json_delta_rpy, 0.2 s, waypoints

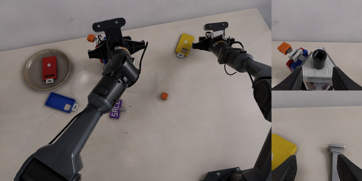R 573 -406 57, 78 -14 -61, -12 -99 8, 52. L 505 -5 243, 81 0 -59, -1 -100 -1, 40. Camera 116 11 764, 37 -8 -92, -21 -98 0

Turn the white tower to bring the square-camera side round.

{"right": {"position": {"x": -18.8, "y": -20.4, "z": -10.0}, "rotation": {"roll": 2.1, "pitch": -5.5, "yaw": -3.1}, "grip": 0.54}, "left": {"position": {"x": -0.1, "y": -0.3, "z": -0.3}, "rotation": {"roll": 0.0, "pitch": -0.2, "yaw": -0.1}}}
